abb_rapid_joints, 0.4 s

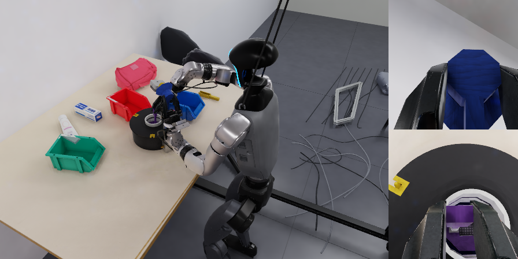R joints -90 -34 51 18 60 57 23, 373 47 146, 36 66 -66, 89 -45 3, 16. L joints -35 8 -19 20 -39 -80 -22, 258 103 280, 16 -9 98, -44 -90 -1, 32. Camera -285 827 881, 40 -66 -64, -85 -52 0
T_ROB_R: MoveAbsJ [-90.1,-34.2,51.0,18.5,59.5,57.3,22.5], vmax, fine, tool0;
T_ROB_R: g_MoveTo 15.5;
T_ROB_L: MoveAbsJ [-35.2,7.7,-19.4,20.0,-38.6,-79.7,-22.2], vmax, fine, tool0;
T_ROB_L: g_MoveTo 31.9;

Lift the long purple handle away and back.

T_ROB_R: MoveAbsJ [-89.6,-33.6,51.3,17.7,59.4,58.0,20.6], vmax, fine, tool0;
T_ROB_R: g_MoveTo 0.0;
T_ROB_L: g_MoveTo 0.0;
